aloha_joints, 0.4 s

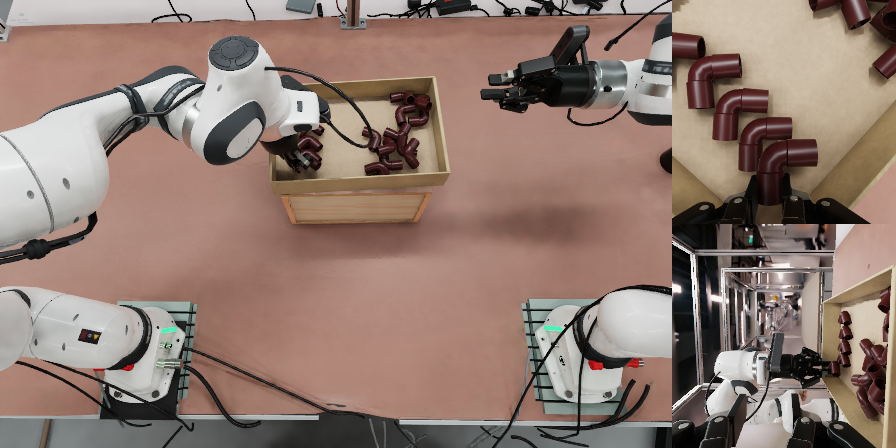R joints -1 -9 1 -143 90 90 -45, 428 -247 403, 0 100 1, -1 1 -100, 40. L joints -12 -8 -33 -132 -12 130 4, 348 138 256, 1 -13 -99, -67 -74 9, 22. Camera -55 34 1047, 32 2 -95, -1 -100 -2
[-0.203, -0.141, -0.580, -2.297, -0.207, 2.268, 0.062, 0.25, -0.017, -0.149, 0.023, -2.492, 1.578, 1.564, -0.788, 0.46]

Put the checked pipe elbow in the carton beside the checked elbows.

[-0.205, -0.119, -0.586, -2.288, -0.210, 2.281, 0.066, 0.40, -0.017, -0.149, 0.026, -2.490, 1.578, 1.564, -0.789, 0.46]
